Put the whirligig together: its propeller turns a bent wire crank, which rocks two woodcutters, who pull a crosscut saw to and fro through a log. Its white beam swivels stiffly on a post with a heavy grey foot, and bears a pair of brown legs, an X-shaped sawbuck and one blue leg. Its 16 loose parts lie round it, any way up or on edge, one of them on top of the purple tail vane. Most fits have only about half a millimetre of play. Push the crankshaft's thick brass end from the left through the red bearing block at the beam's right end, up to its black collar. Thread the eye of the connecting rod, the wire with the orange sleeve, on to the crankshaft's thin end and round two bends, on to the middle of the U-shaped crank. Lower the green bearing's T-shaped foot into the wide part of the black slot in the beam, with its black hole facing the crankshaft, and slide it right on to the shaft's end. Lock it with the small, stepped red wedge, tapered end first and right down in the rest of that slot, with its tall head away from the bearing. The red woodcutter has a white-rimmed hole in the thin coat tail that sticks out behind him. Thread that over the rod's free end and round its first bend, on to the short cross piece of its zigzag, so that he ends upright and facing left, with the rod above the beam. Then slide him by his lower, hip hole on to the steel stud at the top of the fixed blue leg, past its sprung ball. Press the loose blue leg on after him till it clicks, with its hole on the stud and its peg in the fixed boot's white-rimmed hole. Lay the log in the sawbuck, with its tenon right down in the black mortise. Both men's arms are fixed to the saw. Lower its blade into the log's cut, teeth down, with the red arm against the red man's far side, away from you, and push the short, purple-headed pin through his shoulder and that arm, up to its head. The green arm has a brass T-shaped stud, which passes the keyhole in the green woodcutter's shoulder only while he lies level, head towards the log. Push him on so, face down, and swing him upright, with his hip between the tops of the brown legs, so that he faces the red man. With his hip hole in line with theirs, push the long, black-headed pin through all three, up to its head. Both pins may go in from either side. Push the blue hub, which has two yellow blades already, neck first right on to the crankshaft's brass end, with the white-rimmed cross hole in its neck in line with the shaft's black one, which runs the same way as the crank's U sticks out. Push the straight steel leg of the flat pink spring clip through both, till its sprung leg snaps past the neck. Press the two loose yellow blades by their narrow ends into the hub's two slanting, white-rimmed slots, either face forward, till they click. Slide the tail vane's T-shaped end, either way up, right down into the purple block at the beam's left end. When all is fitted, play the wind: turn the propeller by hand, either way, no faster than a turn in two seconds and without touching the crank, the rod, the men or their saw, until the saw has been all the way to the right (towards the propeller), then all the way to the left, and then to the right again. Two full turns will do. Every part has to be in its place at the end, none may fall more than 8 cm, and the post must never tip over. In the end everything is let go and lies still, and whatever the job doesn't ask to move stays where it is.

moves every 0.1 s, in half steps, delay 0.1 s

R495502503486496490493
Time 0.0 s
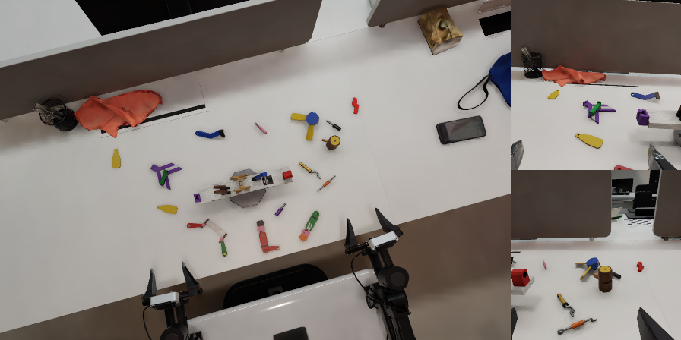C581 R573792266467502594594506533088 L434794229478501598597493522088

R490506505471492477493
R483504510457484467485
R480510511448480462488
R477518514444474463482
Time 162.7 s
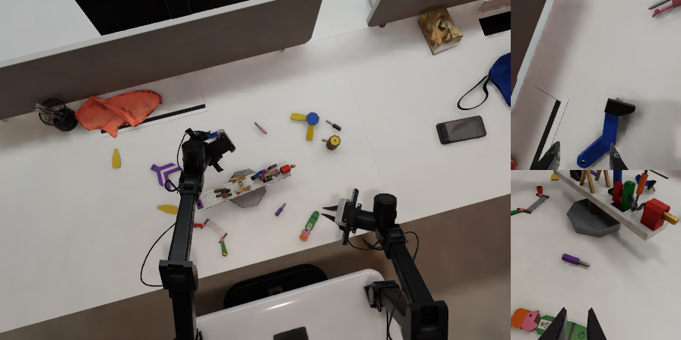C581 R548811268413544523527502596016 L459822329524567570550553432034

L500526494499520498500
L511510499501512498500
L513504499501506498500
L510502501501506496500
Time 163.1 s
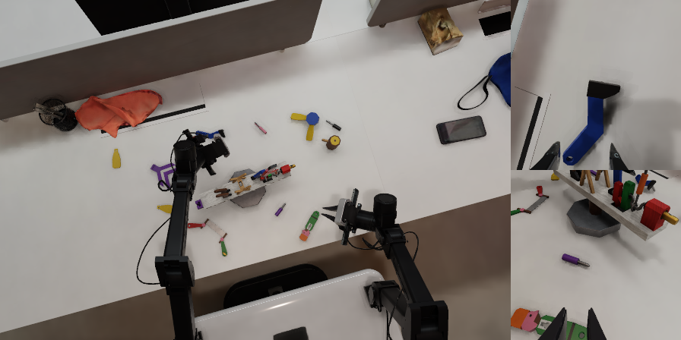C581 R548811268413544523527502596016 L458825328528568568546553428034

L508504500
L506504500
L504504501
L502504501
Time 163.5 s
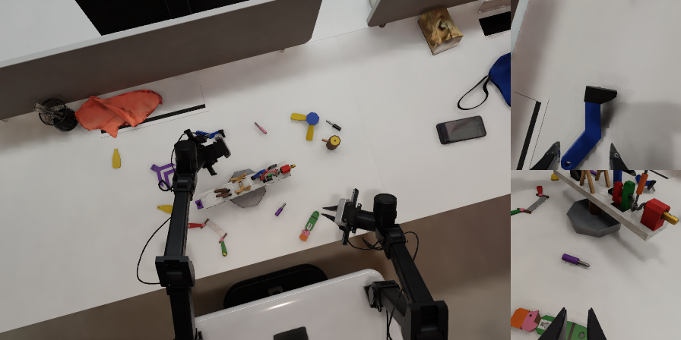C581 R548811268413544523527502596016 L459825328531567567545552427034

hold
hold
hold
hold
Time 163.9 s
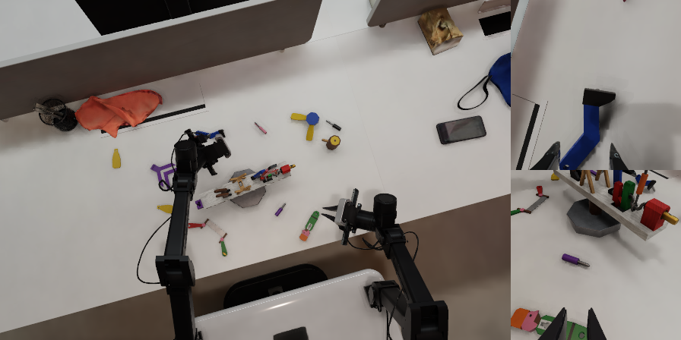C581 R548811268413544523527502596016 L459825328531567567544552427034

L504510509
L507520519
L507524519
L508520515
L508514515
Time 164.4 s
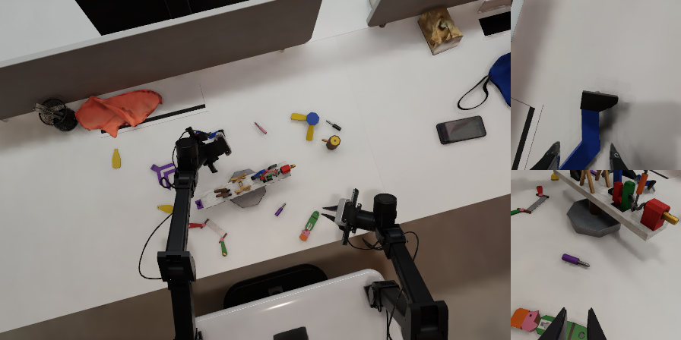C581 R548811268413544523527502596016 L460830332532567567544552427034

L509512513
L504508507
L503508505
L504506509
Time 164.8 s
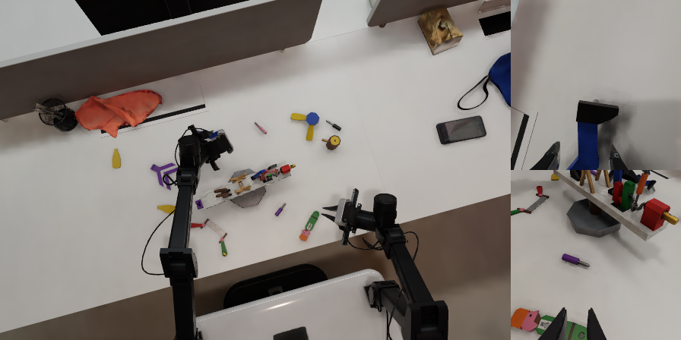C581 R548811268413544523527502596016 L461831334532567567544552427034

L504508507
L505510505
L504510507
L502506507
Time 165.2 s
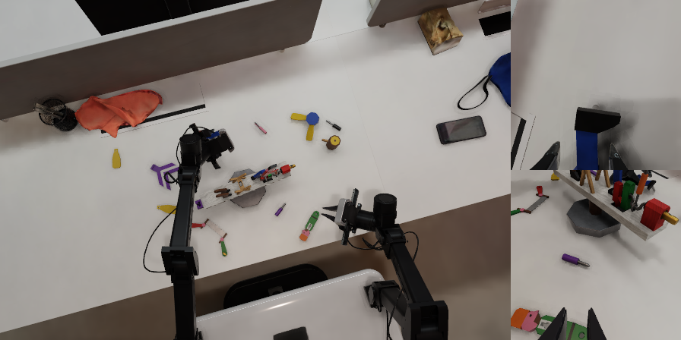C581 R548811268413544523527502596016 L462833335532566567544553427034

L499504502
hold
hold
hold
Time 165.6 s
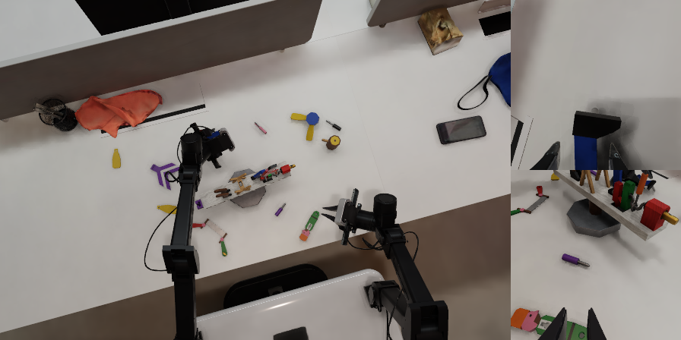C581 R548811268413544523527502596016 L462834336532567567544552427034

L500498500498496501465
L500498500499496502465
L500502500500498500478
L500502500500500500486
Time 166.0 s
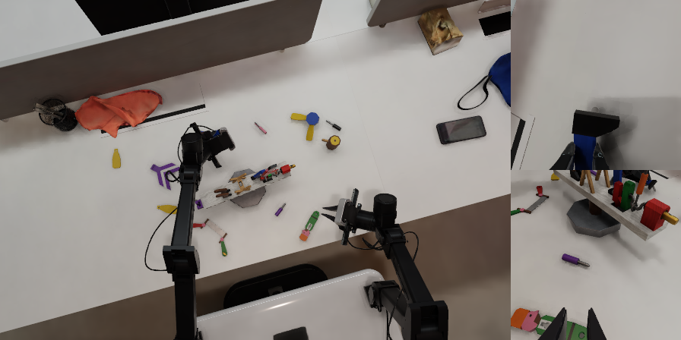C581 R548811268413544523527502596016 L462833336531567568545553428014

L499502498498500499486
L499502498498500499486
hold
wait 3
L501482498
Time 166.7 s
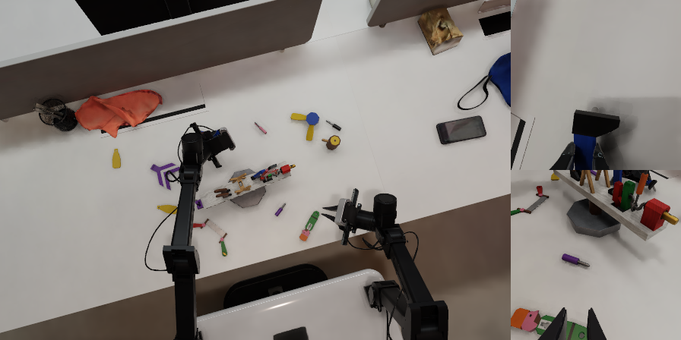C581 R548811268413544523527502596016 L462833336531567568545552428014

L501464498
L502454501
L501446504
L500460506
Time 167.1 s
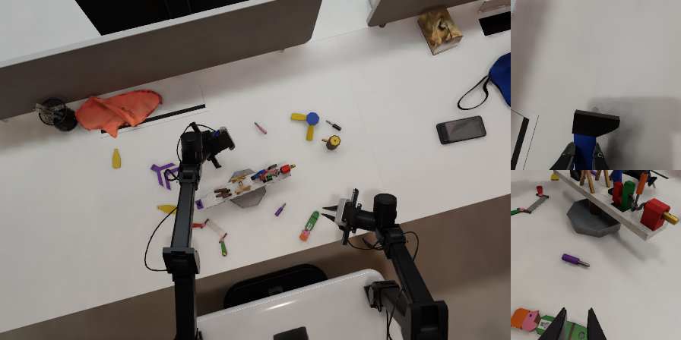C581 R548811268413544523527502596016 L462830335531569565545550426014

L500470506
L500480506
L500484506
L500484506
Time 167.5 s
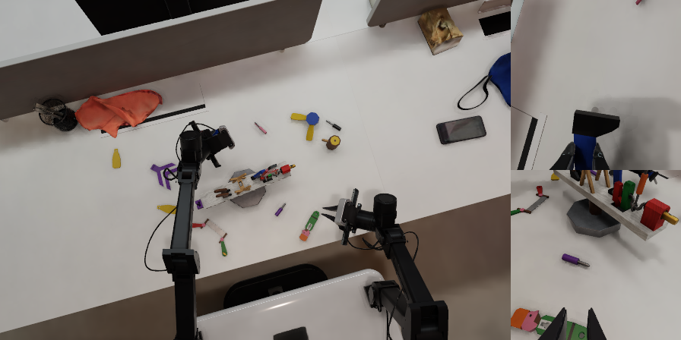C581 R548811268413544523527502596016 L462828335531569566545550426014

L500484506
L500484506
L501486504
L501488504
L501494502
hold
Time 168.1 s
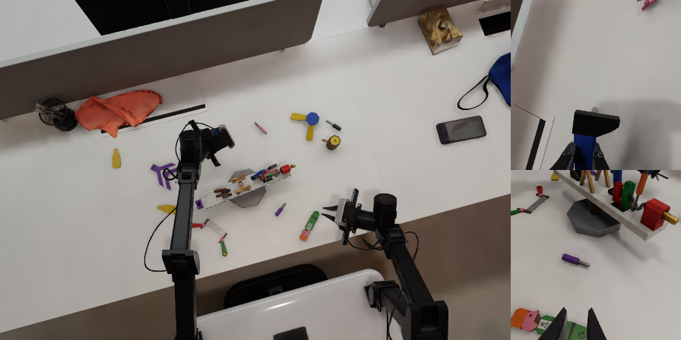C581 R548811268413544523527502596016 L462825336531567567545552427014

hold
hold
R486504498484508498500 L498488491495490490490
R474506497470516498500 L496474484488480478490
R462506495451530496500 L492450471480466461490
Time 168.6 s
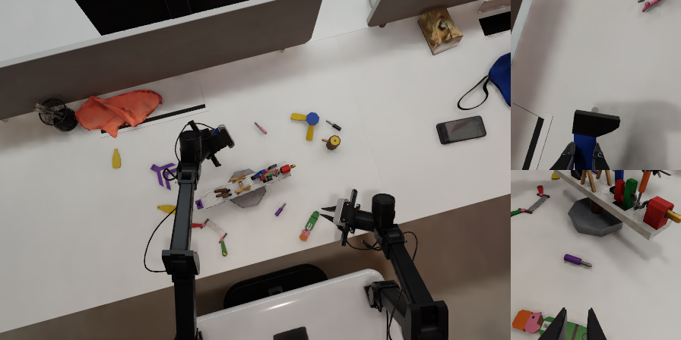C581 R546811267414547522529509595016 L462824335531568567552547428014

R453502497440542498500 L491436460474456451490
R449496498437552501505 L487432452470448444490
R451492498438558505505 L486436448467446443490
R451484496440562512506 L489442443465444440490
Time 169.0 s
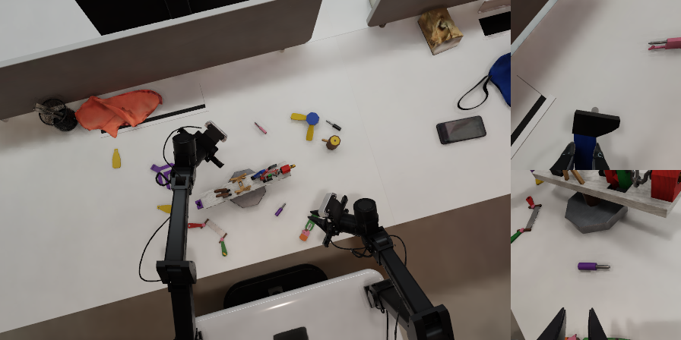C581 R536811265421556525552541575020 L461810327533568565581515443014

R451476496441564516500 L490444439463444441490
R450470494445566524500 L491444437465444442490
R450466494446568528500 L490446435463444441490
R443470496448566535500 L490450433462442443490
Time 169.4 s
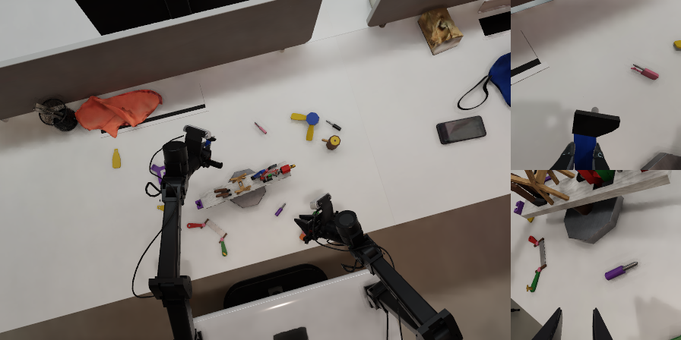C581 R525807262425557534566568533023 L460798316535569563594475476014

R435474500449564540500 L493454429462442445490
R425476499452560544506 L496456428462442445490
R421476498453560549506 L496458428462444445490
R424474491454556553505 L494462426462444445490
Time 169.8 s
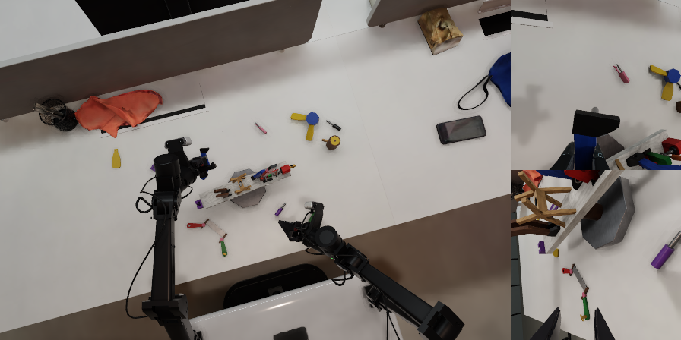C581 R512804259426552542551585487028 L459787304537571560581443517014

R427472485452554557500 L495466424459444447490
R432470476451548561500 L497468422459442447490
R436470469453546563500 L498470420459442447490
R440470462450542565500 L503488418454444449490
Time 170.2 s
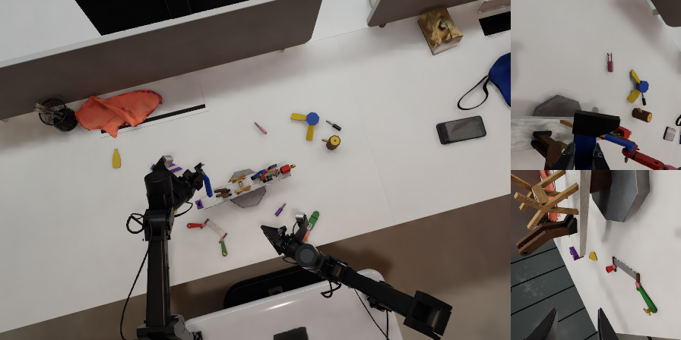C581 R498802253423540550513586451029 L459778290539572557546431555014

R446470457448540564500 L507502417450448450490
R454470456451536563500 L520542416442460456490
R463472456451532561500 L529568419438472462490
R476478468461526549500 L534584426440486468490
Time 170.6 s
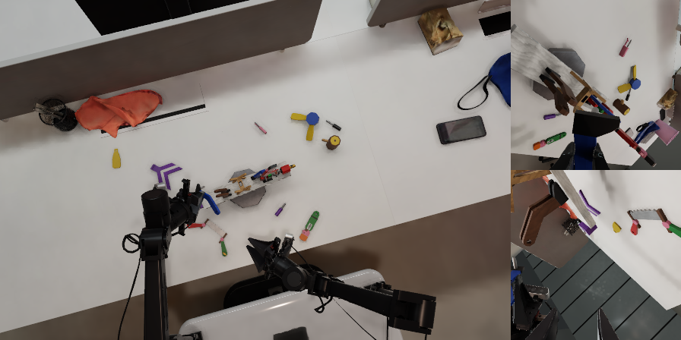C581 R489799243421529554474564428029 L461782275546577545510445583014

R485480479470520539500 L534584433445494474490
R493486494485514523500 L538590432446504478490
R498490501495508511500 L542602425443510480490
R500492506498506506500 L540592426447512481490
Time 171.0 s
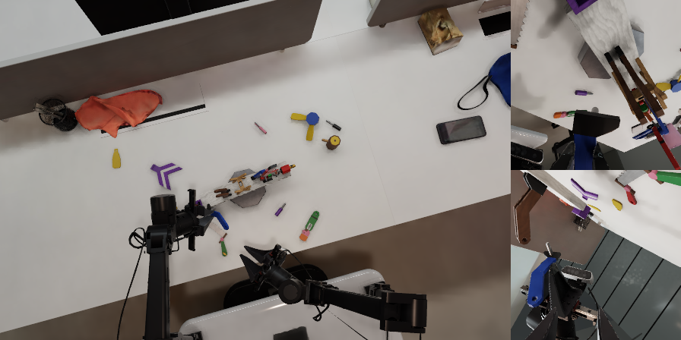C581 R487798239421524557460550423029 L468797263557580519504474597014

R501492504 L534574431453512482490
R501492504 L528550446465510486490
R501492504 L522538452472508488490
R501494502 L513522470483504493490
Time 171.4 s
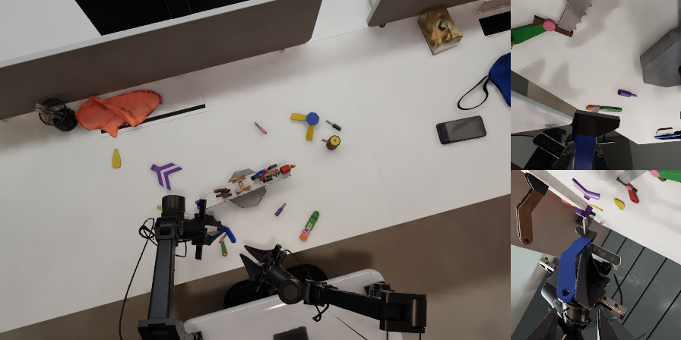C581 R487797240422523558458549424029 L473807254565576499508494600014

L506512481488502497490
L503506488492502498490
L503506488492502498490
L503506490492502498490
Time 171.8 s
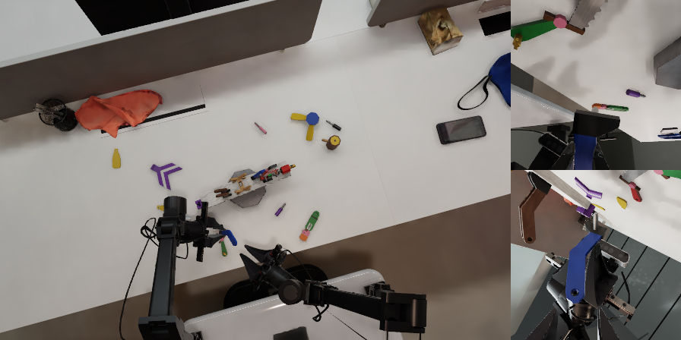C581 R487797240422523558457549424029 L473808253566575498508496600014

L503508490492502498490
L502504492
L501502496
hold
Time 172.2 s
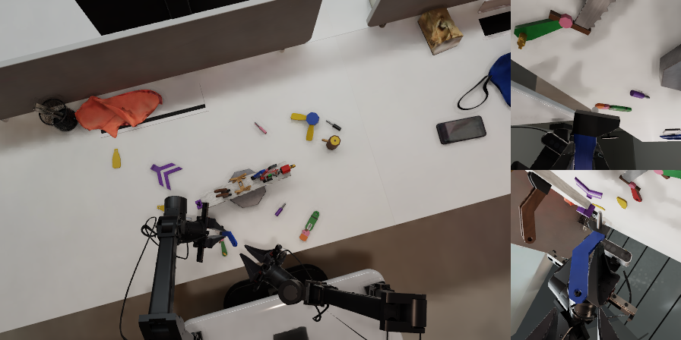C581 R487797240422523558457549424029 L474809252566575495509499600014

hold
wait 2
R492502506
R484504512
R480506517
